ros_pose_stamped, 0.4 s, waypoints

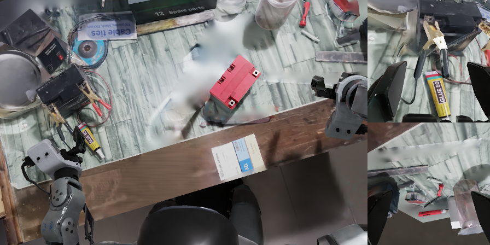R 337 -268 173, 37 -2 -93, 17 98 5, 81. L 219 317 100, 79 31 -52, 45 -88 16, 64. Camera 159 1 864, 13 6 -99, 4 -100 -5
right_pose: {position: {x: 0.3374, y: -0.2681, z: 0.1729}, orientation: {x: 0.089, y: 0.977, z: 0.006, w: 0.191}}
right_gripper: {position: 0.0811}
left_pose: {position: {x: 0.2186, y: 0.3175, z: 0.1000}, orientation: {x: -0.837, y: -0.246, z: -0.487, w: 0.045}}
left_gripper: {position: 0.0642}

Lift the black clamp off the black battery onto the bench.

right_pose: {position: {x: 0.3374, y: -0.2680, z: 0.1730}, orientation: {x: 0.090, y: 0.977, z: 0.006, w: 0.191}}
right_gripper: {position: 0.0814}
left_pose: {position: {x: 0.2330, y: 0.3230, z: 0.0754}, orientation: {x: -0.837, y: -0.243, z: -0.488, w: 0.048}}
left_gripper: {position: 0.0580}
